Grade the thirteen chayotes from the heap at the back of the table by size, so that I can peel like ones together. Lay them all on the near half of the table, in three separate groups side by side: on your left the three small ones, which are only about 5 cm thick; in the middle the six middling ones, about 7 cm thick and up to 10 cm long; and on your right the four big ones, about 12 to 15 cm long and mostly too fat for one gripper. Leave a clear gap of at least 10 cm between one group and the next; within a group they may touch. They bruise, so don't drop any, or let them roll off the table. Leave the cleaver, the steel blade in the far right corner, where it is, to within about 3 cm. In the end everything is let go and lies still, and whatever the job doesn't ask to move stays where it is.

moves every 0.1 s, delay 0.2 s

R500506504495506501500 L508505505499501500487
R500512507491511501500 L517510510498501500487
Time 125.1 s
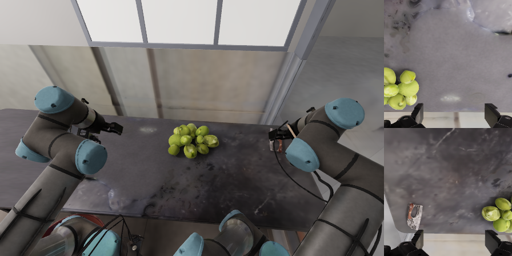C545 R594634365503587549400500505087 L414637374503589546400500507088

R501526516480524504500 L537522521495503500487
R501537523471535506500 L554533531493504501490
R501548530463546512500 L570543540491505501500
R500557535458554517500 L581550546489506502500
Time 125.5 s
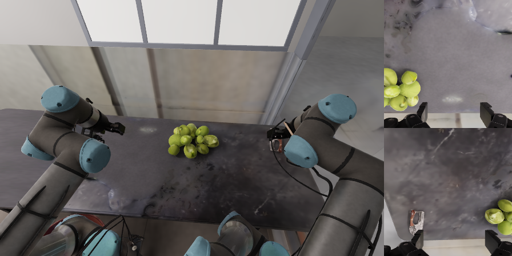C545 R594638367505592539401499517087 L419640378504590544400500508075

R498562539457558524500 L588554550489507502500
R497564541457561529500 L592556552488507502500
R496565542461562536500 L594557553488508502500
R495565543465562541500 L595558553488508502500
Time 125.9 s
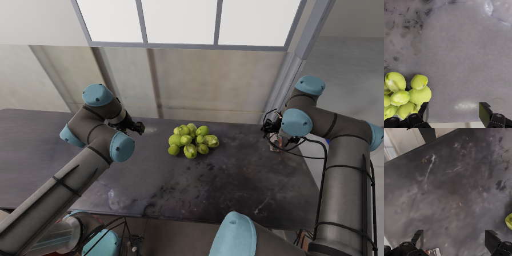C545 R594652376498600504419497559087 L438652389505594535401500513075

R496565544471562546500 L596558553488508502500
R496564545477563549500 L596558554488507502500
R497563546485562552500 L596558554488507503500
R498561547491562553500 L596559554488507503500
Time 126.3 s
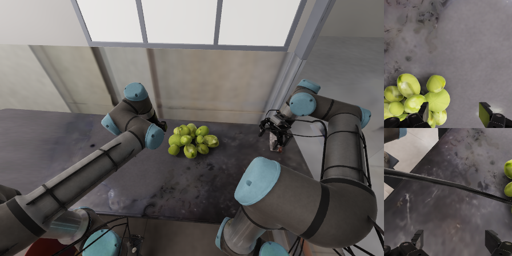C545 R592670387455589487467497594087 L463667404505597524402500521075

R499556543497556549500 L595559554488507503500
R501549540502551544500 L595559554488508503500
R503538532504541534500 L594559553488508504500
R503529525505532526500 L593558552488508504500
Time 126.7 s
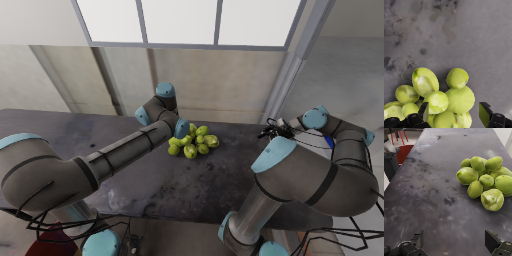C545 R591683396425566509511498599087 L483679416504599515403500525075

R503519516504521517500 L585553547489507504500
R502512510503512510500 L576548542490506503500
R501507505501507505500 L561539533492505503500
R501504502501503502500 L548531526494504502500
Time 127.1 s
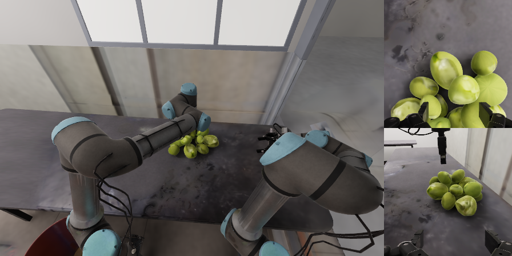C545 R591689402418549531535500594087 L504692429501600505405500531075

R500502501 L532521517496502501500
L520513510
L511507505
L506504503
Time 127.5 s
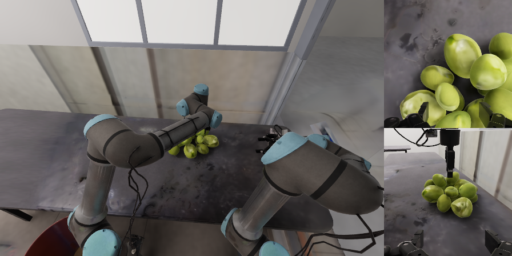C545 R591690403418547533538500593087 L514699435500600500406500534075

L503502501
L502501500
hold
hold
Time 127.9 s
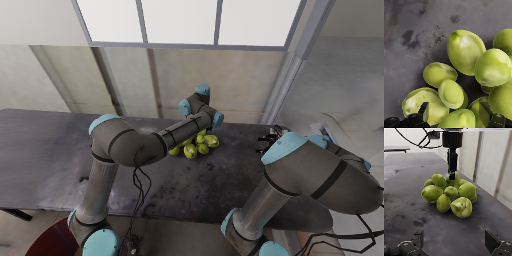C545 R591690403418547534538500593087 L516700435500600500406500534075

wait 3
L499510501
L500520501
L500531503
L501541503
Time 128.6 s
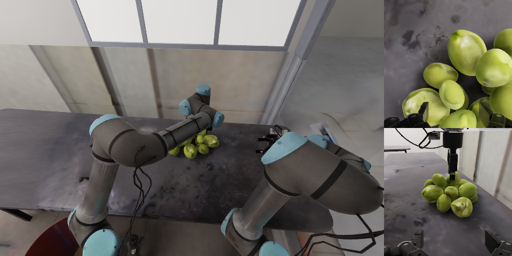C545 R591690403418547533538500593087 L516701435500600500406500534075

L501540503
L500537502
L500532502
L499529501
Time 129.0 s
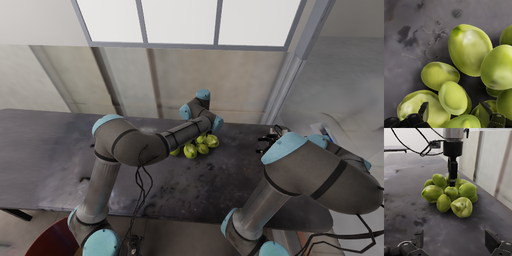C545 R591690403418547533538500593087 L516710436500600500406500534075

L499527501
L499526501
L499525501
L499524501
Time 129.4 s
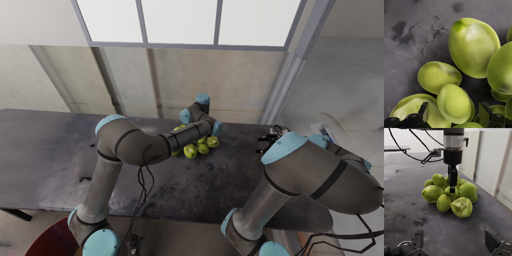C545 R591690403418547533538500593087 L516716436500600500406500534075

L499519501
L499513501
L499508501
L499505501
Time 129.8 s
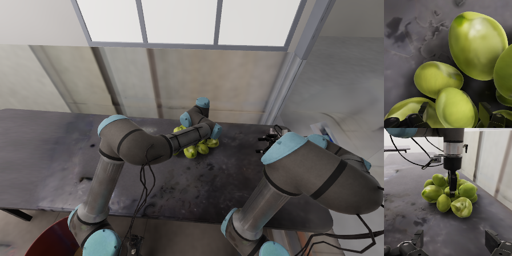C545 R591690403418547533538500593087 L516721436500600500406500534075

L499503501
L499502501
hold
hold
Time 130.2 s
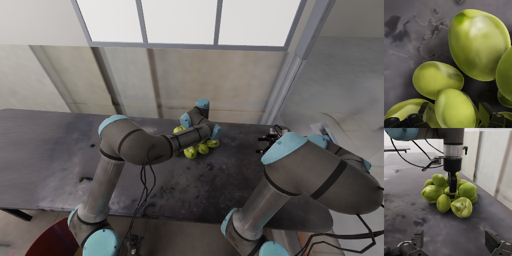C545 R591690403418547533538500593087 L516722436500600500406500534075

hold
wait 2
L501499500500500500460
L501500500500500500460
L501499500500500500460
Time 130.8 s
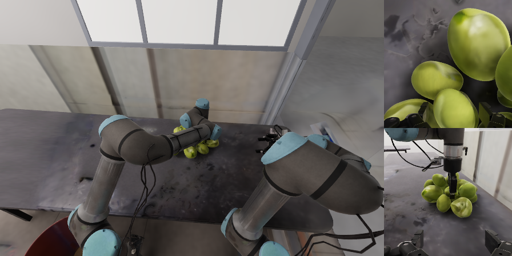C545 R591690403418547533538500593087 L516723436500600500406500534075

hold
L500489500500500500460
L500478500500500500460
L499458499500500500460
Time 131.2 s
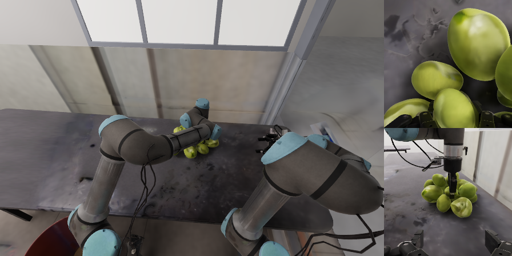C545 R591690403418547533538500593087 L516722436500600499406500534054

L498438499501500500460
L490426496
L482420492
L465428485
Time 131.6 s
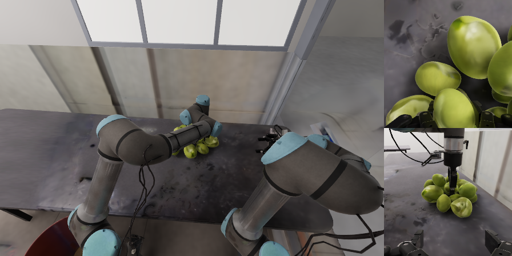C545 R591690403418547533538500593087 L516713436500600499406500534054

L450437479
L430459471503498499490
L415479464504497498490
L403498459505496498490
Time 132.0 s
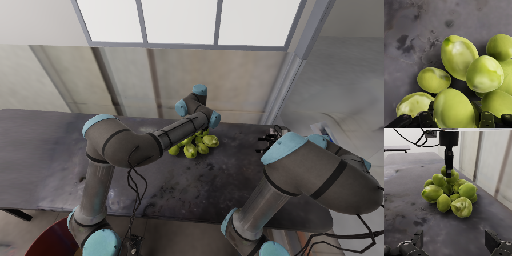C545 R591690403418547533538500593087 L507696432500600500406500534054

L396510455505496498490
L393518453505496498490
L391522452505497498490
L390524452505497498490
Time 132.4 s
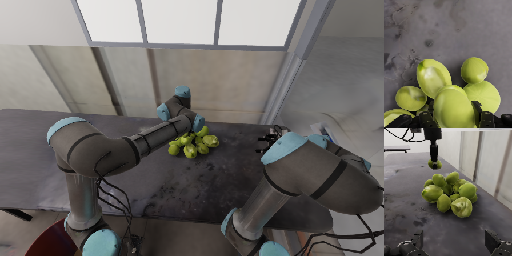C545 R591690403418547533538500593087 L484696422501600504405500531054

L390526452505497498490
L390526452505497498490
L390526452505497498490
L390526452505497499490
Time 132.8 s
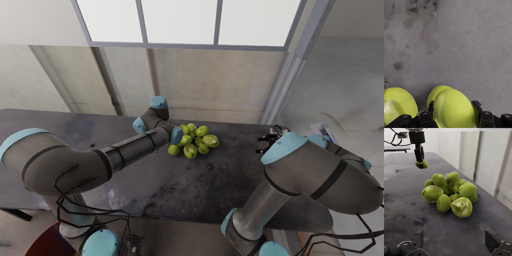C545 R591690403418547533538500593087 L458702411502600508404500528054

L390526451505496499490
L390526451505496499490
L390526451505496499490
L391526451505497498490
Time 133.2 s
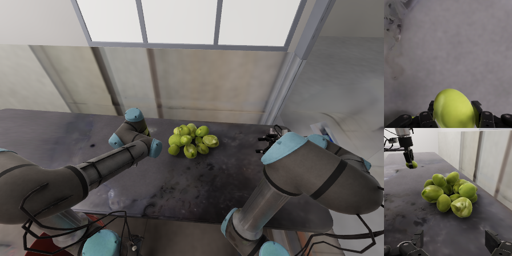C545 R591690403418547533538500593087 L431708399503599512403500526054

L391526451505497498490
L391526451505497498490
L391526451505497499490
L391526451505497499490
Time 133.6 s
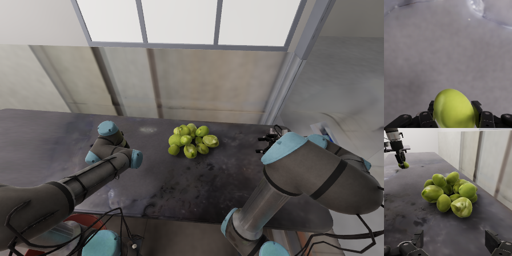C545 R591690403418547533538500593087 L405714387504599516403500523054

L391526451505496499490
L395525453505496499490
L399525454505497499490
L415525461504497499490
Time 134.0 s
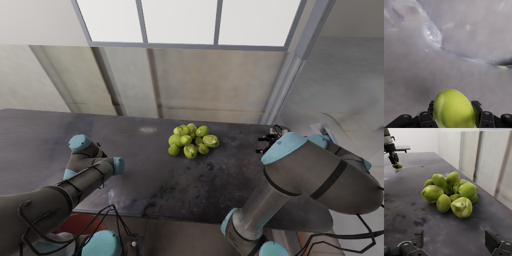C545 R591690403418547533538500593087 L379720376504598520402500520054

L430525467503498500490
L453525477
L471526485
L484525492
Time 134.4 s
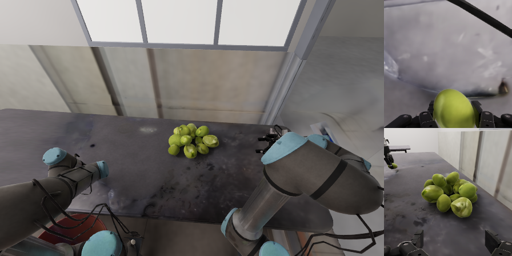C545 R591690403418547533538500593087 L358727366504597523402500518054

L493524495
L497518497
L499512498
L500507499
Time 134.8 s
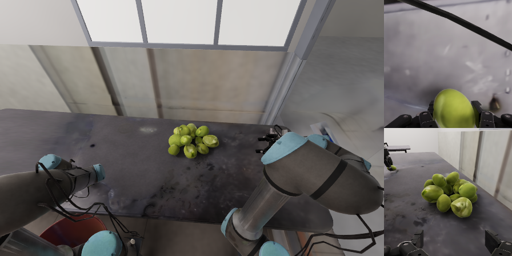C545 R591690403418547533538500593087 L355732365504597523402500518054

L500503499
hold
hold
hold
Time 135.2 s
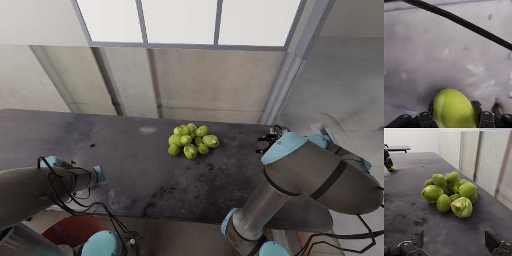C545 R591690403418547533538500593087 L355734365504597523402500518054

hold
hold
L500498500500500500534
L500498500500500500534
L500498500501500500534
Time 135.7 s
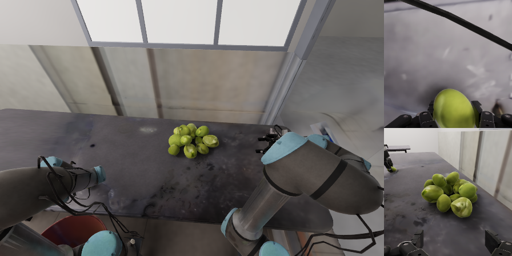C545 R591690403418547533538500593087 L355734364504597523402500518054

L499498500501500500534
L499488498501500500529
L499478496500500500512
L513465499499498500500
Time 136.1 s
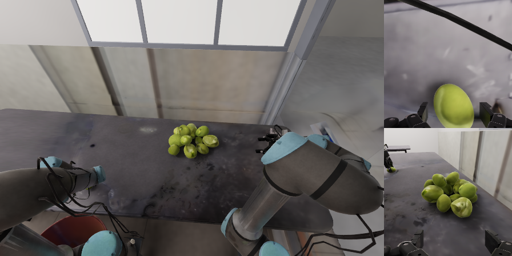C545 R591690403418547533538500593087 L355733364504597524402500518088

L527454504498496500500
L553457517497492500500
L574463529496489500500
L591471539495487500500
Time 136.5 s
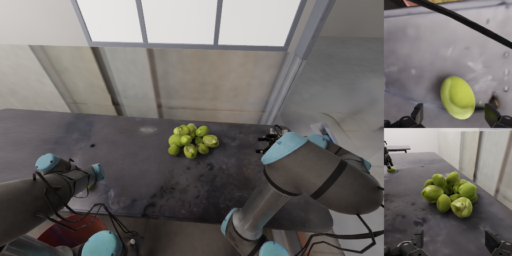C545 R591690403418547533538500593087 L359725365504597523401500516088

L601476545495485501500
L607479548495485501500
L610480550495484501500
L612480550495484500500
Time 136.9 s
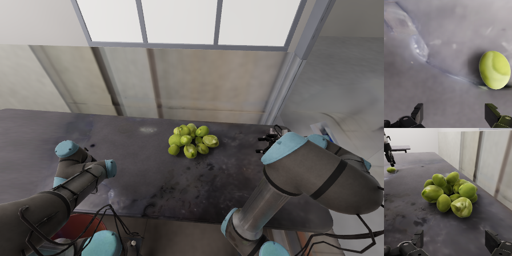C545 R591690403418547533538500593087 L380717375501598519400500504088

L612480551495484500500
L613481551494484500500
L613481550494484500500
L613481550494484500500
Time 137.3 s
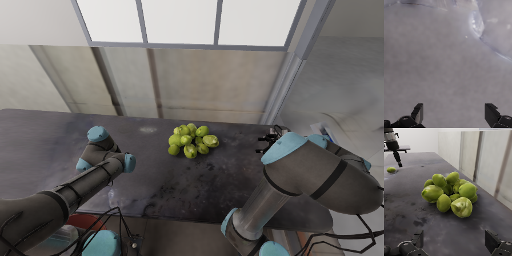C545 R591690403418547533538500593087 L407712388499599515400500491088

L613481550494484500500
L613482550494484499500
L614482551494484499500
L614482551494484499500
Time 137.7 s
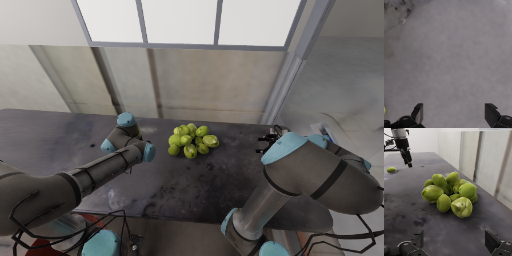C545 R591690403418547533538500593087 L433707401498599510402500478088

L614482551494484499500
L613483550495484499500
L611483549495484498500
L601485544495486498500
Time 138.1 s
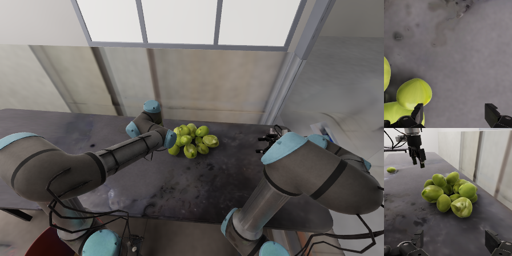C545 R591690403418547533538500593087 L460702414498600505406500465088

L591487540496487498500
L573491532496490499500
L558493525497492499500
L539497516498495500500
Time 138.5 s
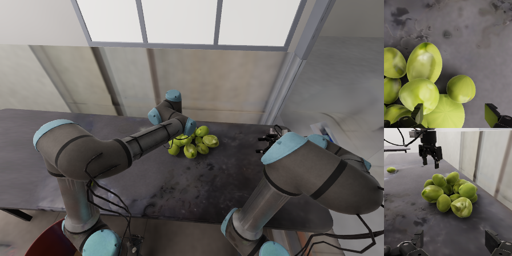C545 R591690403418547533538500593087 L483698425500600502411500454088

L524499510499497500500
L513501505
L507502502
L504502501
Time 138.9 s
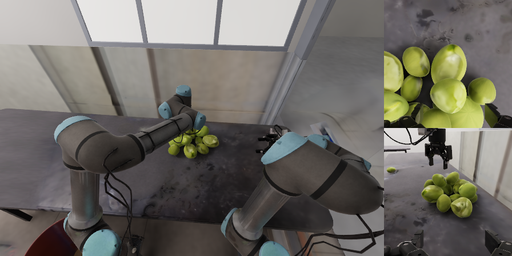C545 R591690403418547533538500593087 L492697429500600500413500450088

L503503500
L502502500
L501502500
hold
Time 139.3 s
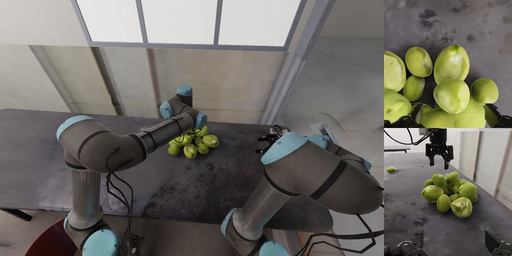C545 R591690403418547533538500593087 L493697429500600500413500450088

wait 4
L499510500
L499519500
L499526500
L499530500
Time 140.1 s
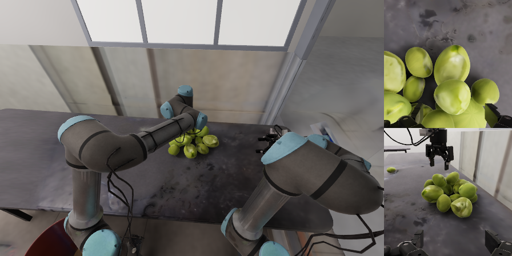C545 R591690403418547533538500593087 L493698429500600500413500450088

L499530500
L500529500
L500528500
L500527500
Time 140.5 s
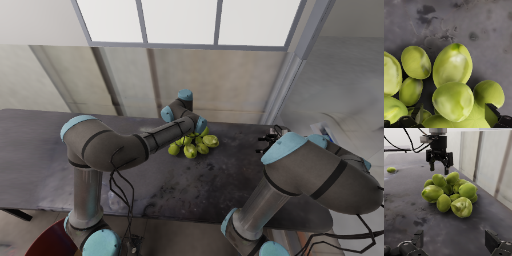C545 R591690403418547533538500593087 L493705429500600500413500450088

L500526500
L499526500
L499525500
L499524500
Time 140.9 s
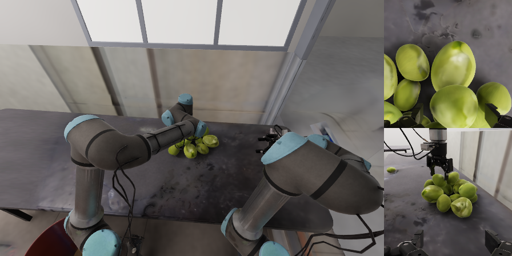C545 R591690403418547533538500593087 L493711429500600500413500450088

L500518500
L500513500
L500508500
L500504500
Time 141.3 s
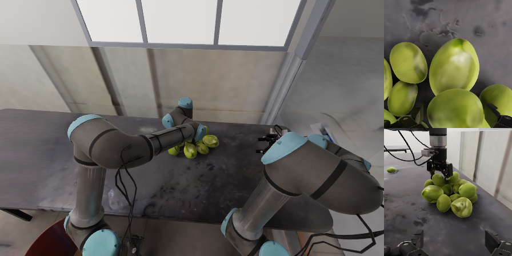C545 R591690403418547533538500593087 L493716429500600500413500450088

L500502500
hold
hold
hold
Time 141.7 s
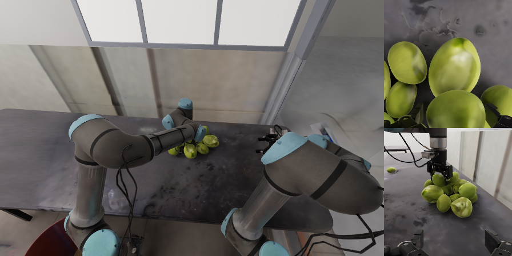C545 R591690403418547533538500593087 L493717429500600500413500450088

L499501500500500500460
L499501500500500500460
L500501500500500500460
L500500500
L500489500500500500460
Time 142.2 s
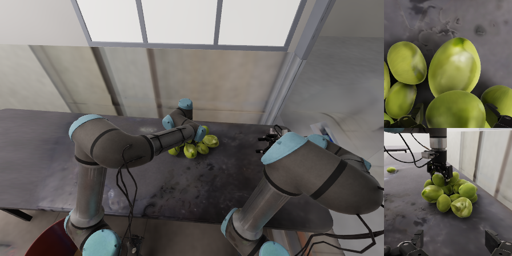C545 R591690403418547533538500593087 L493718429500600500413500450074

L500478500500500500460
L491461493500500500460
L484446487
L464456471504502503490
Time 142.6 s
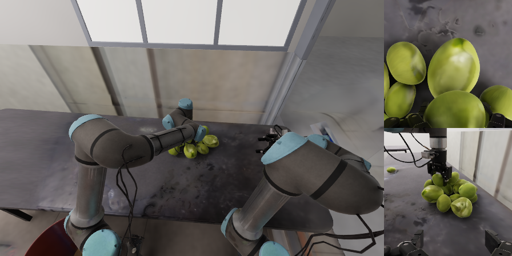C545 R591690403418547533538500593087 L493716429499600500413499450074

L447471456507503506490
L431492442509505509490
L421506433511505510490
L415515428512506510490
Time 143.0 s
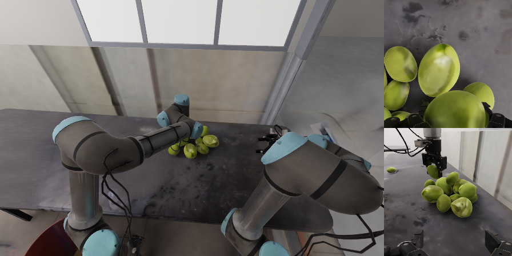C545 R591690403418547533538500593087 L483706421496600503413498451074

L411520425512506510490
L410523424512506509490
L409524424512506509490
L409525424512506509490
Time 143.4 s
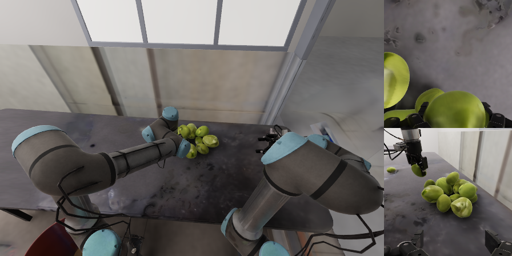C545 R591690403418547533538500593087 L463710403488598513411495455074

L409525423513506509490
L409526423513506509490
L409526423513506509490
L412525427513505509490
